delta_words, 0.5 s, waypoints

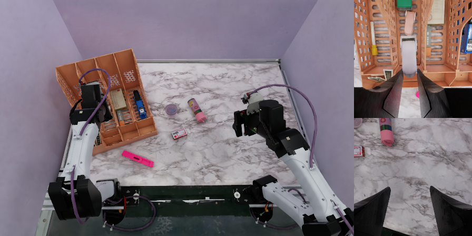R 271 758 395, -26 64 72, 94 1 34, 67. L -298 795 446, -21 76 62, 94 -1 33, 22. Camera 961, 1 88 48, 100 -2 0

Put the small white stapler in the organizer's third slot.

R right 2 down 2 tipnear 1 tipright 1 close 1 L left 3 up 2 away 4 tipaway 1 ccw 1 tipleft 1 close 22
